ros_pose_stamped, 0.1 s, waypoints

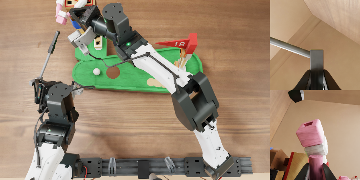R 480 221 268, 50 86 -11, -1 13 99, 15. L 267 341 200, 67 68 -30, -66 35 -67, 15. Camera 32 22 907, 28 1 -96, -1 -100 -1
right_pose: {position: {x: 0.4804, y: 0.2207, z: 0.2677}, orientation: {x: 0.169, y: 0.724, z: 0.639, w: 0.198}}
right_gripper: {position: 0.0153}
left_pose: {position: {x: 0.2673, y: 0.3410, z: 0.1998}, orientation: {x: -0.570, y: 0.571, z: 0.006, w: 0.591}}
left_gripper: {position: 0.0152}

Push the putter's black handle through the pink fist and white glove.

right_pose: {position: {x: 0.4785, y: 0.2181, z: 0.2627}, orientation: {x: 0.174, y: 0.728, z: 0.633, w: 0.195}}
right_gripper: {position: 0.0090}
left_pose: {position: {x: 0.2672, y: 0.3410, z: 0.1997}, orientation: {x: -0.568, y: 0.573, z: 0.008, w: 0.591}}
left_gripper: {position: 0.0000}
